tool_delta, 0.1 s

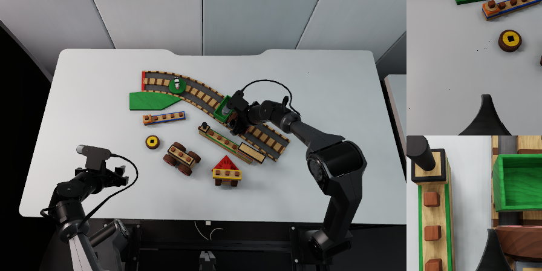R 110 891 414, -39 87 30, 61 0 79, 51. L -271 783 208, 12 82 56, 98 -1 -19, 53. Camera 954, 0 93 37, 100 0 0

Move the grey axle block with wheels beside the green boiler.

R490502518498502499485 L500500500500500500501
